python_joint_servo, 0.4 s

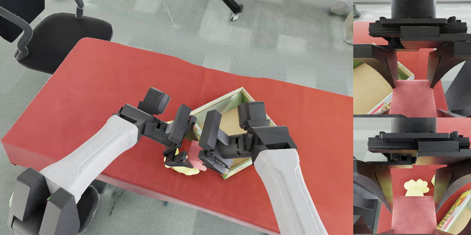R joints 19 119 111 -63 -42 -63, 400 -21 148, 0 71 -70, 100 0 0, 49. L joints -13 115 93 -43 61 61, 401 23 142, 0 -90 -43, -100 0 0, 74. Camera 151 2 770, 49 14 -86, 28 -96 0
right.servo_j([0.338, 2.078, 1.933, -1.099, -0.729, -1.106])
right.gripper.move(0.049)
left.servo_j([-0.228, 2.005, 1.630, -0.756, 1.069, 1.072])
left.gripper.move(0.074)

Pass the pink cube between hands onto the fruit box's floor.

right.servo_j([0.309, 2.070, 1.958, -1.078, -0.713, -1.040])
right.gripper.move(0.008)
left.servo_j([-0.151, 1.995, 1.702, -0.913, 1.074, 1.168])
